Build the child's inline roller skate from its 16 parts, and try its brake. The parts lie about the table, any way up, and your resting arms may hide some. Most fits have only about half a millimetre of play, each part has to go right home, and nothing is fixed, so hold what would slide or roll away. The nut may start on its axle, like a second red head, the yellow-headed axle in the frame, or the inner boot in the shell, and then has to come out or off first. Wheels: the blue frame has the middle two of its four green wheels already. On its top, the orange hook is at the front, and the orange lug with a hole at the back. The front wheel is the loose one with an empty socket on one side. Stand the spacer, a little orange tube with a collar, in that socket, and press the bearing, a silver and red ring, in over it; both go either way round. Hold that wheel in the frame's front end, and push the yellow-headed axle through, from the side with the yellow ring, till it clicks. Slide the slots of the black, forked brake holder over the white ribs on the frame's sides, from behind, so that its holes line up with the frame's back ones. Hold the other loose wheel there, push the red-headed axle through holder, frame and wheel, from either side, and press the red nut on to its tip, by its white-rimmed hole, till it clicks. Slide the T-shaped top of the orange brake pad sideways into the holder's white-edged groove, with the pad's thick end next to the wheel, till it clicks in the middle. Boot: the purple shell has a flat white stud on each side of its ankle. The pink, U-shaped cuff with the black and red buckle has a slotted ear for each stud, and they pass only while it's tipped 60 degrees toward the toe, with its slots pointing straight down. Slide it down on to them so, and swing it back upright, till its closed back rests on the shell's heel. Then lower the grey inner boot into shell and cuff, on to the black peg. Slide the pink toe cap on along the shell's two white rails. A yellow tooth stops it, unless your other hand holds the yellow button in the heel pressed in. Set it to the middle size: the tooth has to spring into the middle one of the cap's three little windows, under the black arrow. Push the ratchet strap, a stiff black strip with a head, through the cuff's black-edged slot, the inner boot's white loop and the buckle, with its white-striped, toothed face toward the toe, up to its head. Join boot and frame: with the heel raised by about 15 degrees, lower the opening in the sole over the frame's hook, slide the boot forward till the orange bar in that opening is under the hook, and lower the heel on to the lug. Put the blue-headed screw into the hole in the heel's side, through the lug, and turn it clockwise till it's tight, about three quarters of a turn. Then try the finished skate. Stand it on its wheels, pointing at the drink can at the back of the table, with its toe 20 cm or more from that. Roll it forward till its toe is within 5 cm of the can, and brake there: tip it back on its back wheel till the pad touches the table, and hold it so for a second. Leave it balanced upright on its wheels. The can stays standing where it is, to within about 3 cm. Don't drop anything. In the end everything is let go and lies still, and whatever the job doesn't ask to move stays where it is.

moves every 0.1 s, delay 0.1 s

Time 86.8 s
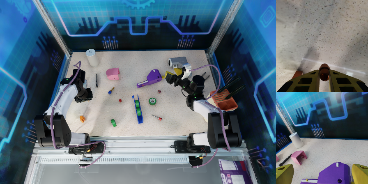C561 R546685390441505581577532555070 L424715356496598517597500524011

R515492521505508500500 L528487496497506501490
R517493524504508500500 L537484497497509501490
R514494520503507500500 L528490498497506501490
R510493515503505500500 L526494497496506501490
R506492510503504500500 L528498497495507502490
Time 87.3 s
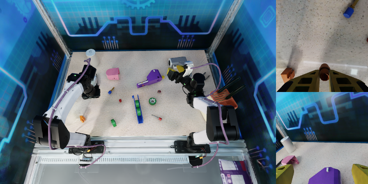C561 R550686396446504584581531550070 L437707357499598519600499510011

R505493509503503500500 L537497499495509502490
R505494508503503500500 L529498500496506502490
R505494508503503500500 L528500500496506502490
R504495506502502500500 L530502500495507502490
R503496504 L538501501496510502490
